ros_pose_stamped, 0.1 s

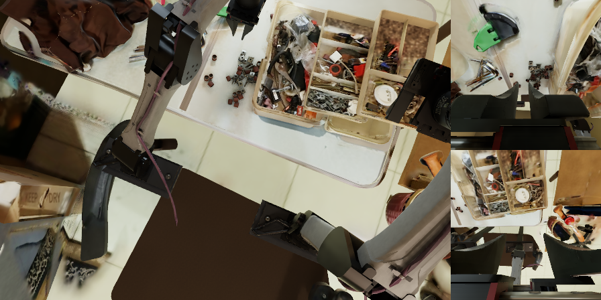R 268 -277 316, 48 -1 -88, 0 -100 1, 87. L 419 112 94, 1 2 -100, -1 -100 -2, 22. Camera 9 -19 853, 14 6 -99, 39 -92 0
right_pose: {position: {x: 0.2684, y: -0.2769, z: 0.3159}, orientation: {x: 0.969, y: 0.003, z: 0.247, w: 0.005}}
right_gripper: {position: 0.0870}
left_pose: {position: {x: 0.4189, y: 0.1118, z: 0.0937}, orientation: {x: -1.000, y: 0.006, z: -0.004, w: 0.009}}
left_gripper: {position: 0.0222}

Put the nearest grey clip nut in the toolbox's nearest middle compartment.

left_pose: {position: {x: 0.4263, y: 0.0955, z: 0.0600}, orientation: {x: -1.000, y: -0.002, z: 0.006, w: 0.002}}
left_gripper: {position: 0.0211}
